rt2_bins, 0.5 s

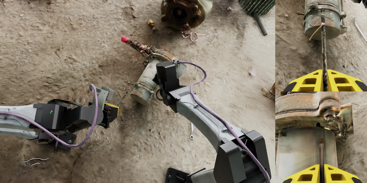R 397 -76 120, 76 8 -65, -18 -93 -32, 5. L 164 74 146, 63 -49 -60, -21 -85 47, 5. Camera 0 -13 747, 40 4 -91, 30 -95 9

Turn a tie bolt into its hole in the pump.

0 130 128 128 128 128 128 251 128 128 128 128 128 128 255
